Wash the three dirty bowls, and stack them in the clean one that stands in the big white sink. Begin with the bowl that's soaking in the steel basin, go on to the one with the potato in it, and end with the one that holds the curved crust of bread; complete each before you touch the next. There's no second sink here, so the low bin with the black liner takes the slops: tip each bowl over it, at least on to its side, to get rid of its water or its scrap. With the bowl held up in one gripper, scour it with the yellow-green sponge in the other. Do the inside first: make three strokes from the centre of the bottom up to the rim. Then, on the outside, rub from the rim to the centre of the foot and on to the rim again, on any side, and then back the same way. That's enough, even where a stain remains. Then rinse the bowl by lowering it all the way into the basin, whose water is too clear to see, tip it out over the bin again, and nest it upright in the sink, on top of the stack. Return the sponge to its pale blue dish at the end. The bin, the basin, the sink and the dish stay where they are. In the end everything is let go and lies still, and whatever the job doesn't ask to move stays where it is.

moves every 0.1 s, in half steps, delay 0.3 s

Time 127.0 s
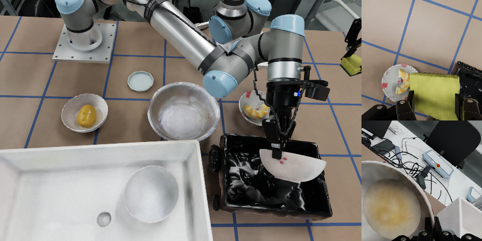C560 R566631297497550414424443470007 L619611356500600500536500407047

R518480512450470530493
R518482514450472530493
R516486514458476526493
R512490514466480522493
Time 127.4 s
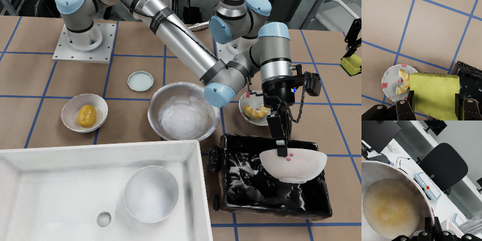C560 R568628297504532405436428474007 L619611356500600500536500407047

R510492512474484518493
R508494510478488514493
R506496508482490512493
R506498506484490510493
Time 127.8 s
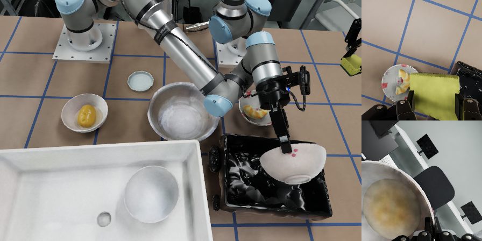C560 R570626299511515402447417481007 L619611356500600500536500407047

R504498504488494508493
R504498504488494508493
R504500504488494508493
R504498504488492508493
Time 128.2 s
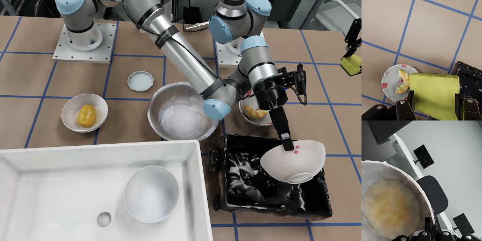C560 R572625300515508401452413486007 L619611356500600500536500407048

R504496504486492508493
R504496504486490508493
R504498504486490508493
R504500504486492508493
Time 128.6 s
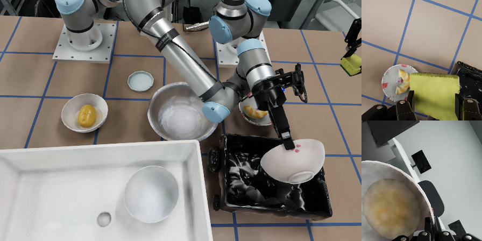C560 R572625301518503402456411489007 L619611356500600500536500407048

R502500504490494506493
R502500502494496504493
hold
hold
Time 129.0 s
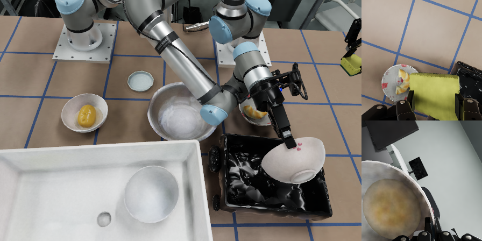C560 R573625301522498402459409492007 L619611356500600500536500407048

hold
hold
hold
R498500496
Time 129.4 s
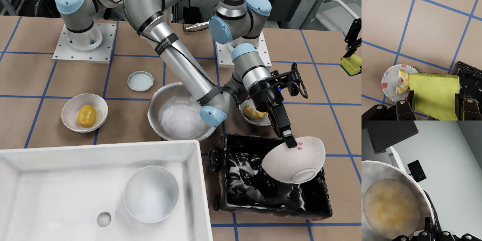C560 R573624301523497403460409494007 L619611356500600500536500407048

R494496488504500498493
R490488474510500496493
R484482458518502494493
R473468444528502490493
R461462432536504486493
R447460425544506482493
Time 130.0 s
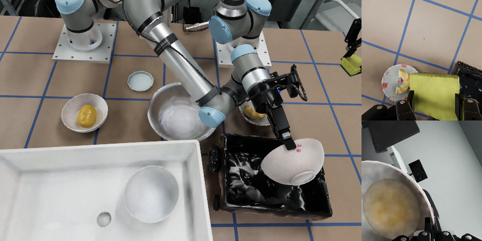C560 R573625300523498403460409492007 L619611356500600500536500407048

R431460421550510478493
R415462421556514473493
R397466429560520471493
R381470439564526469493
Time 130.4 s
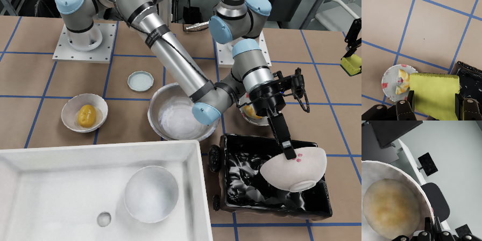C560 R569622292522511403455413480007 L619611356500600500536500407048

R366476453568530467493
R352480471568536465493
R342484490568542465493
R336488510566546467493
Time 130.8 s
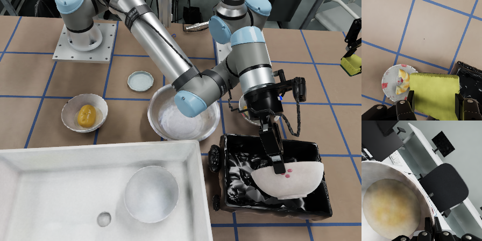C560 R557618283518532407444426464007 L619611356500600500536500407048

R336490528564548469493
R340492542560550471493
R348494551554548475493
R361494557548546478493
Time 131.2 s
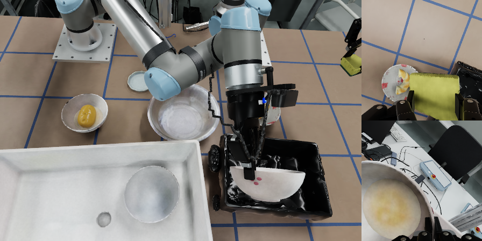C560 R539617280510555417428446455007 L619611356500600500536500407048

R379494557540542482493
R403494553532534486493
R428494541524526490493
R454494528516516494493
